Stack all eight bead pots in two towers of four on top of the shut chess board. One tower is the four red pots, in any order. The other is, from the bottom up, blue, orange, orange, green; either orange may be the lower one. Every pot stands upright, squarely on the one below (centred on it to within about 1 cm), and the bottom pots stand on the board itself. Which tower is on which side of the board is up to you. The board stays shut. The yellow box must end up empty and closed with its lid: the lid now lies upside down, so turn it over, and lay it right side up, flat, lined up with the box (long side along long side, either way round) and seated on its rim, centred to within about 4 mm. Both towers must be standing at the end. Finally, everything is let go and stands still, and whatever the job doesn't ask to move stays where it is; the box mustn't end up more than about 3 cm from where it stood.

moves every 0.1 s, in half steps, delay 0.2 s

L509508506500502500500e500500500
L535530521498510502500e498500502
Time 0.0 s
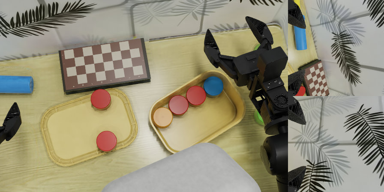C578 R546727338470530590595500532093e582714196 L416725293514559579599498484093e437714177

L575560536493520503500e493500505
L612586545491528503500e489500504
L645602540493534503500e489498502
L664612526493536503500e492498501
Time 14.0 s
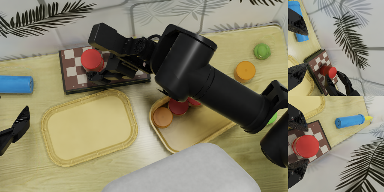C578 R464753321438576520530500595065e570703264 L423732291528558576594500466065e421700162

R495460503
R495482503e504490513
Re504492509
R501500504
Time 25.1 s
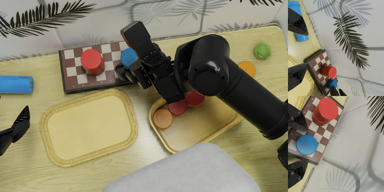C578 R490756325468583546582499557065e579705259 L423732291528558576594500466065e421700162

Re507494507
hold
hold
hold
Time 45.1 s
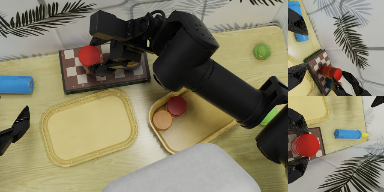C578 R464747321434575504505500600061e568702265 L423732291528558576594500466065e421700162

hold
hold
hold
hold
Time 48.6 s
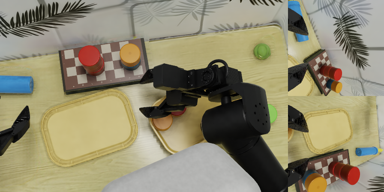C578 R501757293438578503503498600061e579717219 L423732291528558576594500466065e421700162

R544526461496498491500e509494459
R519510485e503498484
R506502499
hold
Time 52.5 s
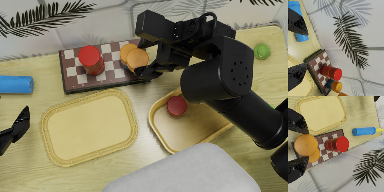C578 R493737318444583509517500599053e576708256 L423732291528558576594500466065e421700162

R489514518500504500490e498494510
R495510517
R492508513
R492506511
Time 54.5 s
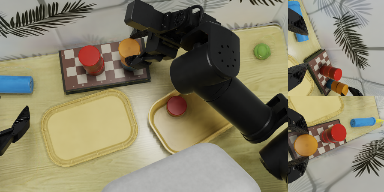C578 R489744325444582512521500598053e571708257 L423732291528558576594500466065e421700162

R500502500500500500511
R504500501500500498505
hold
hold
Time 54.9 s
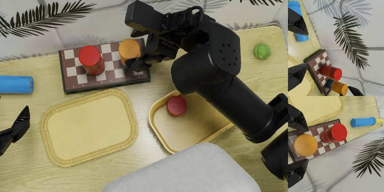C578 R489745325444582512521500598065e571708258 L423732291528558576594500466065e421700162

hold
hold
R500482500
R500462500
R500450502
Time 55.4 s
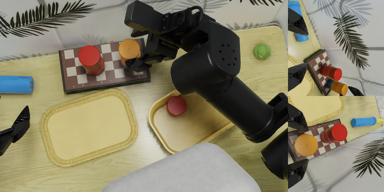C578 R489744324445583511521501598065e572707259 L423732291528558576594500466065e421700162

R500450502
R500470502
R499488504
hold
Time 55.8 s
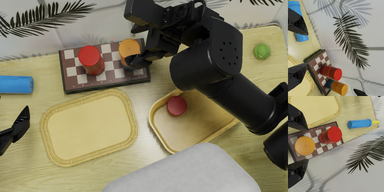C578 R489735325445582512521500598065e572705262 L423732291528558576594500466065e421700162

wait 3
R520514481501508504500
R539526462503514509500
R548534450503514509500
R548532450503514509500
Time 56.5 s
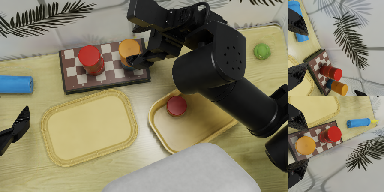C578 R492737322443581516525499597065e575707256 L423732291528558576594500466065e421700162

R546530449502516511500
R548532450502516511500
R548532450502516511505
R550532448502516511505
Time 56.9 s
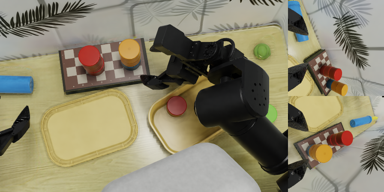C578 R501743313440576524535498594065e581714236 L423732291528558576594500466065e421700162

R548530450502516511500
R550534448502516511500
R550534450502516511500
R547534454501516508500e521474394
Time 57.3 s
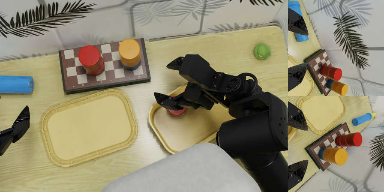C578 R510748304437570533545498589070e585716212 L423732291528558576594500466065e421700162

R534524468499510506500e526478438
R524526480500504502500
R516528491500504500500
R512534488498504502500
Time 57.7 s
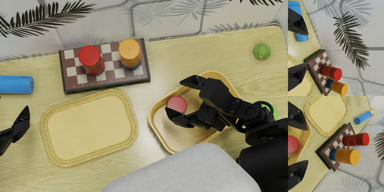C578 R516753297436567538550499586070e587712196 L423732291528558576594500466065e421700162

R510526492500504502500e519488485
R511522494e526488490
R509518494
R505514495502502500500
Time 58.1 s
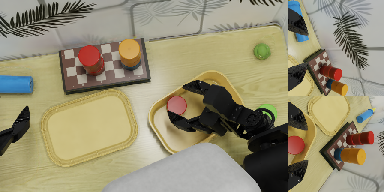C578 R518758295437567539553500585070e589710192 L423732291528558576594500466065e421700162

R507516495
R507516495e519492495
R507512497500502502500e522492502
R505506497
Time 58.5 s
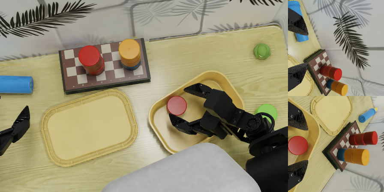C578 R519761295437566540553500584070e591709191 L423732291528558576594500466065e421700162

R502504498
hold
hold
hold
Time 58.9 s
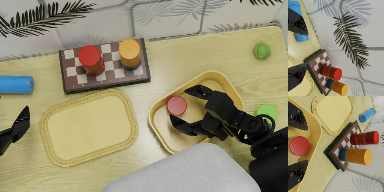C578 R519762294436566540553500585070e593708191 L423732291528558576594500466065e421700162

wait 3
R502522500
R504542499
R505548497
R502540498
R498534500e510500510
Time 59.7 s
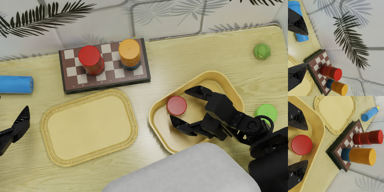C578 R520768294437566541554499584070e593708191 L423732291528558576594500466065e421700162

R498532500e512500512
R498520498500500500470
R498506498498500500470
R496498499500500500477
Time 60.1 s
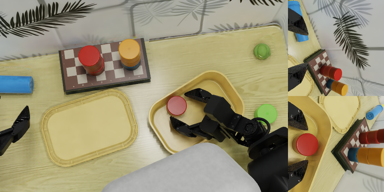C578 R521774294437566541554500584064e594708192 L423732291528558576594500466065e421700162

R496498499500500500488
R496498499500498500488
R496500499500498500488
R500464500
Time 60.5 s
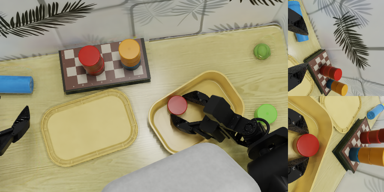C578 R520774294437566541554500584053e594708192 L423732291528558576594500466065e421700162

R502430498
R502406502
R502408502
R484408511502496500490
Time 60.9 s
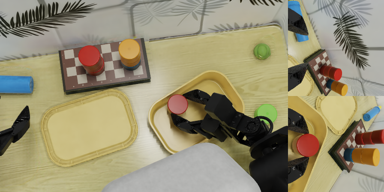C578 R520763294437566540554501584053e595708193 L423732291528558576594500466065e421700162

R466408520502490500490
R446426531504486503490
R439448534504484501490
R437462533502484500490
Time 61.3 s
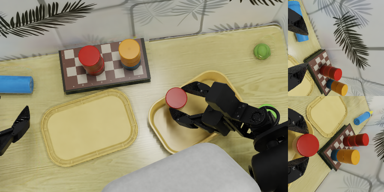C578 R515747296435566537550501587053e596710202 L423732291528558576594500466065e421700162

R459474523504488501490
R459476523502488500490
R449476523500486500490
R437466533502484500490
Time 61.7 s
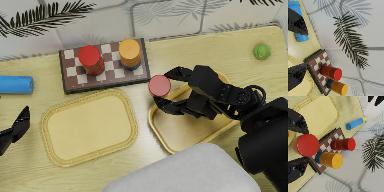C578 R506743301432566531542501591053e593714217 L423732291528558576594500466065e421700162

R458476521500490500490
R455476522502490500490
R447474525500486500490
R435468531500484500490
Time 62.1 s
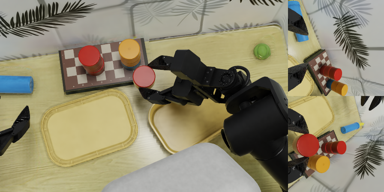C578 R496738306430566525534500594053e588714232 L423732291528558576594500466065e421700162

R459476523502490500490
R458476521502488500490
R447476525500486500490
R437466533502484500490
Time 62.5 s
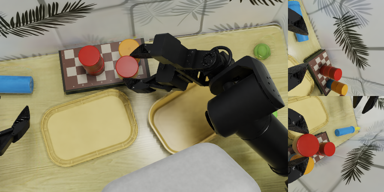C578 R486733310428566519525500597053e583712244 L423732291528558576594500466065e421700162

R460476521500490500490
R459480523500490500490
R447482525500486500490
R440476528502484500490
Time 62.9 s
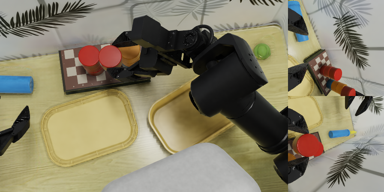C578 R477729315426566512517501599053e576708255 L423732291528558576594500466065e421700162

R458484521500490500490
R475506514500494500490
R482524509
R487530506498496500490
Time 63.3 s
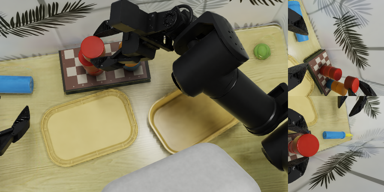C578 R467726320425566507509499600053e571705262 L423732291528558576594500466065e421700162

R487526502e506492511
R491520503e510490512
R497514506502498498490
R495512505
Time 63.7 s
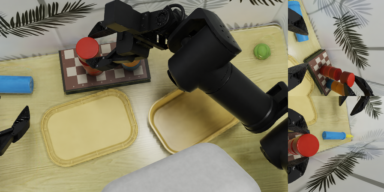C578 R465731320425566505508501600053e570704263 L423732291528558576594500466065e421700162

R495514503
R493514505500498500490
R493512503e506490511
R498508502e508490512
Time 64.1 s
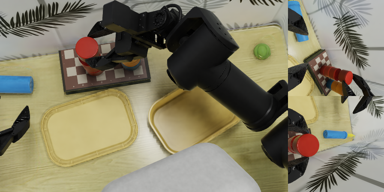C578 R464734321425566505506499600053e571704264 L423732291528558576594500466065e421700162

R504502503
hold
hold
R502504498
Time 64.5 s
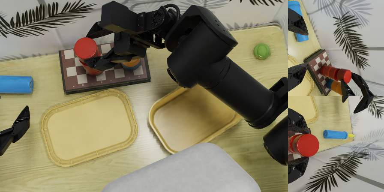C578 R463735321425566505506500600053e572703264 L423732291528558576594500466065e421700162

R505510495
R503516494
R501516496
R500510498498500500514e507494505
R502506500498500500514e507494507
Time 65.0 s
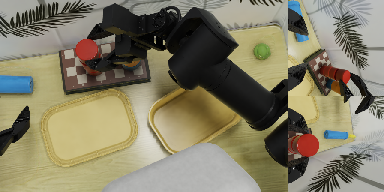C578 R464737321425566505506500600053e573703264 L423732291528558576594500466065e421700162

R503502505500500498511
R502500502500500498505
hold
hold
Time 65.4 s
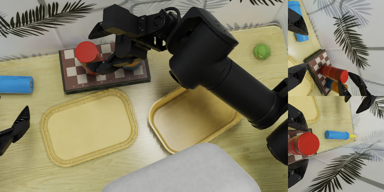C578 R464737321425566504506500600065e573703264 L423732291528558576594500466065e421700162

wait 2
R500478500
R500454500
R496436501
R497436504
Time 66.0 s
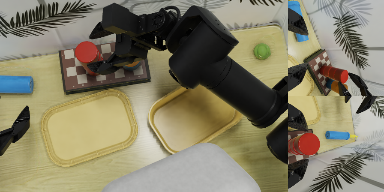C578 R464734320426567504506501600065e573702266 L423732291528558576594500466065e421700162

R498460502
R498482502
hold
hold
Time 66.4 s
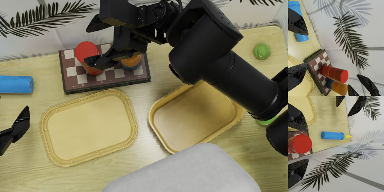C578 R464726321425566504506500600065e572700268 L423732291528558576594500466065e421700162

R528506493500510502500
R555514486500520502500
R573524481500524500500
R548514484500516500500
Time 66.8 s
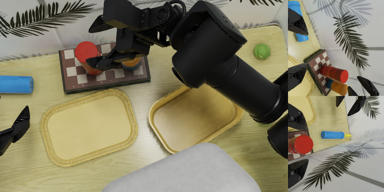C578 R469727320425566509512500599065e575702265 L423732291528558576594500466065e421700162

R548514484500516500500
R559516486500520500500
R573522481498524500500
R549514487500518500500
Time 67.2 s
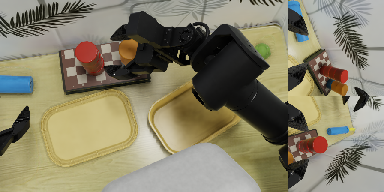C578 R480730317427566519525500597065e581707255 L423732291528558576594500466065e421700162

R547514486500516500500
R560516484500522500500
R575522481500526500500
R548516484500516502500
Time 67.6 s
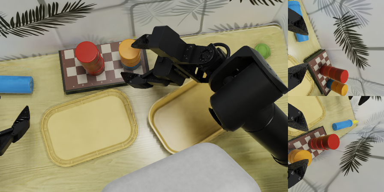C578 R491733314431566530539499592065e586711243 L423732291528558576594500466065e421700162

R550518485498516500500
R562516485500522500500
R573522479500524500500
R550516485498516500500
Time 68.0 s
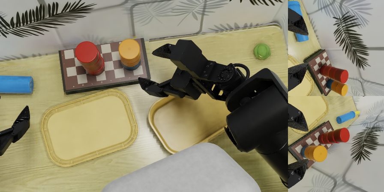C578 R502736311435566539551500586065e590714230 L423732291528558576594500466065e421700162

R550516485498518500500
R561514487500522500500
R571522476498524500500
R552516485500518500500
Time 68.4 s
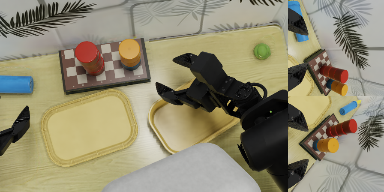C578 R514739308441566547562500578065e592714215 L423732291528558576594500466065e421700162

R550516485500518500500
R562518483500522500500
R573522479498524500500
R552518483498518500500
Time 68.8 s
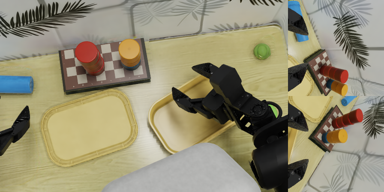C578 R525742305448565555573500569065e591712200 L423732291528558576594500466065e421700162

R553516485498518498505
R562516483500522500505
R575522479498526500500
R552520481498518500500
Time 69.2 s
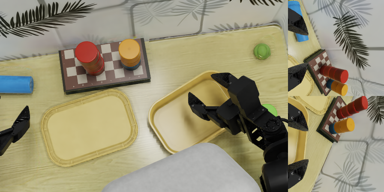C578 R536744302456565562581500558068e589708187 L423732291528558576594500466065e421700162

R552516483498516498500e504472456
R562518481498520500500e505466452
R577522479498524498500
R554518483498518498500
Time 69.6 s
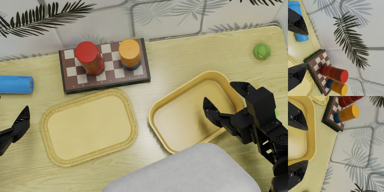C578 R547747299465565567589500547070e586703176 L423732291528558576594500466065e421700162

R552518481498518500500
R562518483500522500500e505464462
R578526475498526498500e509460461
R555520479498516498500
